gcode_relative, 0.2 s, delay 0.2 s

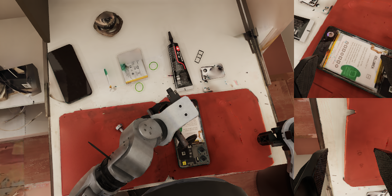R 168 -273 36, 10 7 -99, 1 100 7, 56. L 238 -76 43, 26 -64 -72, -92 -39 1, 81. Camera 97 35 688, 31 -5 -95, -15 -99 0

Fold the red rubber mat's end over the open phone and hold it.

T1 G91 G1 X0.0 Y0.0 Z0.0 A0.0 B0.0 C0.0 S57.2
T2 G91 G1 X0.2 Y-0.2 Z-0.3 A0.0 B0.0 C0.0 S82.2
